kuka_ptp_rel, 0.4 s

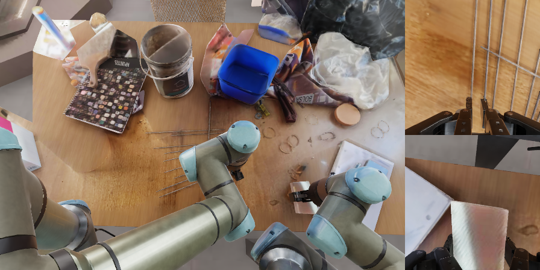R joints 51 -119 157 -129 -91 -45, 242 -331 45, 0 0 -100, -11 99 0, 65. L joints 27 -72 118 -136 -91 3, 343 -79 34, 0 0 -100, 91 43 0, 14. Camera 172 9 794, 36 1 -93, 3 -100 -1

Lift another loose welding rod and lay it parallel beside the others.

R: GRIP(48.1)
L: PTP_REL {A1 9.26, A2 3.58, A3 -5.78, A4 1.83, A5 0.02, A6 -18.43}
L: GRIP(13.7)
